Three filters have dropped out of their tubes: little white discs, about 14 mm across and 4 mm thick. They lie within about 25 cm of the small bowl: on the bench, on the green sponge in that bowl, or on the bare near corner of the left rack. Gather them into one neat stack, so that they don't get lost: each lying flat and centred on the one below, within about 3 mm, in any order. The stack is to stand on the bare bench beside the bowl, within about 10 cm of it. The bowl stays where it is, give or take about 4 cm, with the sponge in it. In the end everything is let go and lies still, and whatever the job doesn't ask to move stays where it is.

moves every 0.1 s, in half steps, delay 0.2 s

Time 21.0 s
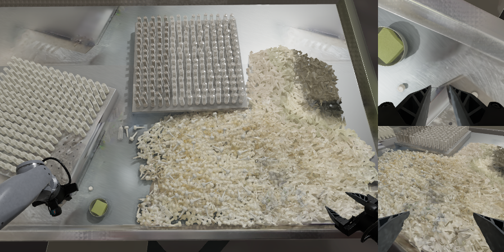C565 R615738295457558569586505550082e600690188 L394771301499600499406499466024e389651246

L410540506502536498500
L447548523500536498500
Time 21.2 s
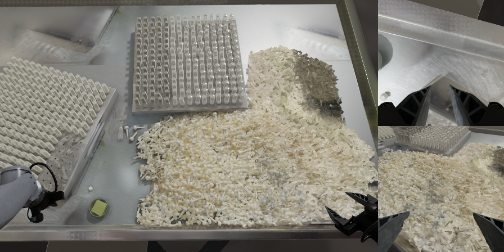C565 R615738295457558569586505550082e600690188 L383771298499600499402499482024e385655240

L477546533500534498500e489538541
L500534532500532498500e507508553
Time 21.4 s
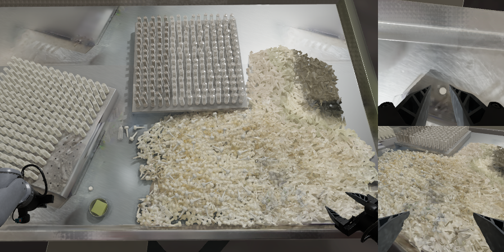C565 R615738295457558569586505550082e600690188 L375775299499600500400499496024e382660239

L498526518498532502500
L502518514498526500500
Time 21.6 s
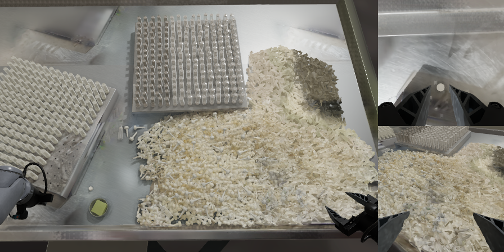C565 R615738295457558569586505550082e600690188 L374779303500600501400500508024e381664242

L502514512500520500500e514490534
L501508506500512500500e515486526
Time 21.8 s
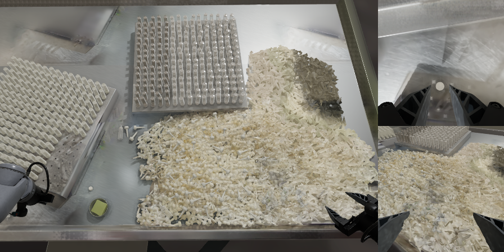C565 R615738295457558569586505550082e600690188 L374782305500600500402500519024e381664246

hold
hold
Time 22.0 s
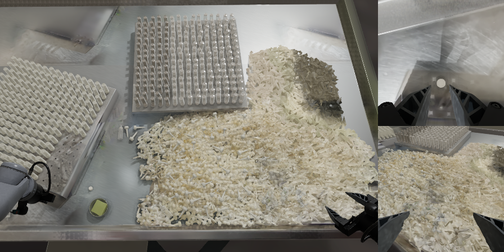C565 R615738295457558569586505550082e600690188 L374783306501600500403501525024e382664249

hold
hold
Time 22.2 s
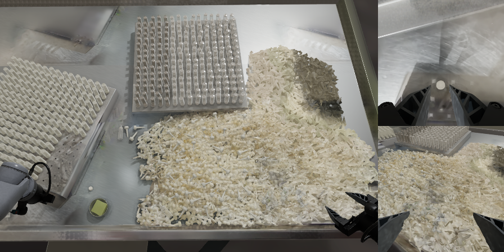C565 R615738295457558569586505550082e600690188 L374783306500600500403501526024e383663250

L500506502
L500514500
L500518498
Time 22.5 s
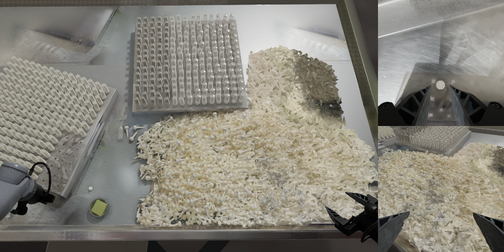C565 R615738295457558569586505550082e600690188 L374783306500600500403500526024e383663250

L500520498
L500518500e504502515
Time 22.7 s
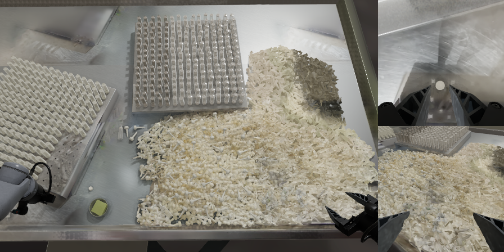C565 R615738295457558569586505550082e600690188 L374784306500600500403500526024e383664251

L500514500e506498515
L496508497
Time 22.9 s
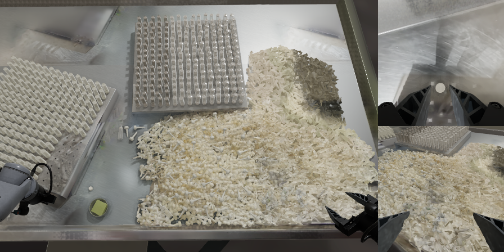C565 R615738295457558569586505550082e600690188 L374786306500600500403500526024e383665252

L498506498
hold
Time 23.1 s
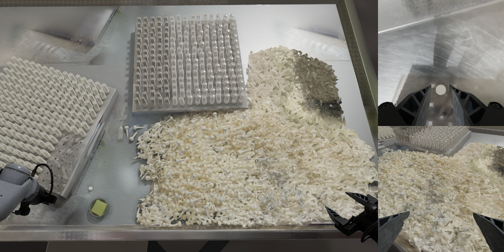C565 R615738295457558569586505550082e600690188 L374787306500600500403500526024e383665253

hold
hold
